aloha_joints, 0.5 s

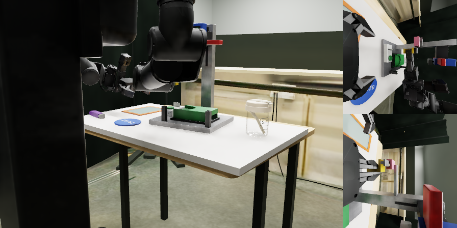R joints 3 -10 58 -89 -4 -10 -48, 353 71 163, 98 18 -12, 18 -98 0, 9. L joints -10 51 -50 -65 34 -38 -53, 311 207 90, 15 -93 -35, -99 -17 1, 106. Camera -553 -718 276, 73 65 -21, 67 -75 0
[-0.166, 0.895, -0.870, -1.142, 0.591, -0.669, -0.934, 1.00, 0.056, -0.177, 1.020, -1.549, -0.076, -0.171, -0.843, 0.09]

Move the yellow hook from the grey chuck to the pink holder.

[-0.166, 0.895, -0.870, -1.142, 0.591, -0.669, -0.934, 1.00, 0.000, -0.195, 1.062, -1.547, -0.134, -0.156, -0.874, 0.00]
